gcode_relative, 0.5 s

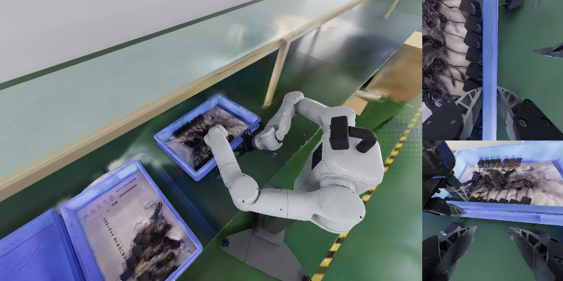R 395 -102 118, 61 -6 -79, -25 -96 -12, 66. L 493 -31 81, 0 -18 -98, -94 34 -6, 23. Camera 286 514 999, 26 -55 -79, -91 -41 -1

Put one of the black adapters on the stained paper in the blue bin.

T1 G91 G1 X12.0 Y106.3 Z-43.0 A-0.7 B-5.1 C-13.7 S64.7
T2 G91 G1 X9.1 Y-2.7 Z36.9 A2.1 B5.0 C0.4 S0.0
